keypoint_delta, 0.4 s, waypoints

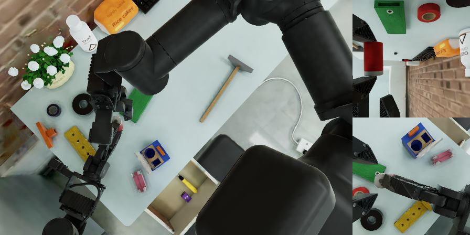R -179 778 137, -9 98 -15, -99 -8 8, 52. L -184 846 111, 38 16 91, 8 -99 15, 61. Camera 998, 0 99 17, 100 0 0

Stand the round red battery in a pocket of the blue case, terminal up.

R496546495505499496496499497 L500500500497540494503459506
